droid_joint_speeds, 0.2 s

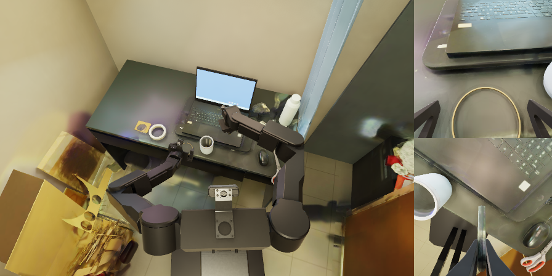R joints -73 16 83 -73 -78 -37 87, 525 -69 179, -5 1 -100, 31 -95 -2, 9. L joints 39 -38 -78 82 64 24 -1, 520 175 31, 81 -32 -48, -37 -93 -1, 99. Camera -118 44 1298, 48 0 -88, -2 -100 -1

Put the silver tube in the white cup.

[-0.43, -0.74, 0.67, 0.53, -0.90, -0.39, 0.10, 0.97, 0.00, 0.00, 0.00, 0.00, 0.00, 0.00, 0.00, 0.00]
